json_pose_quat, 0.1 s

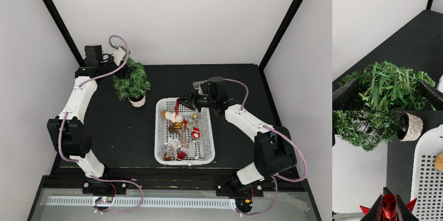R 330 -41 217, 25 91 -34, 5 -36 -93, 13. L 475 189 308, 65 -62 -44, -72 -69 -10, 61. Camera -182 -16 941, 54 4 -84, 2 -100 -4
{"right": {"position": [0.330, -0.041, 0.217], "rotation": [0.563, -0.817, 0.050, -0.119], "gripper": 0.013}, "left": {"position": [0.475, 0.189, 0.308], "rotation": [0.167, 0.768, -0.358, 0.504], "gripper": 0.061}}

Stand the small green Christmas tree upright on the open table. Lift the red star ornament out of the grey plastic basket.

{"right": {"position": [0.328, -0.014, 0.216], "rotation": [0.619, -0.781, 0.051, -0.066], "gripper": 0.000}, "left": {"position": [0.532, 0.205, 0.311], "rotation": [0.098, 0.788, -0.292, 0.533], "gripper": 0.051}}
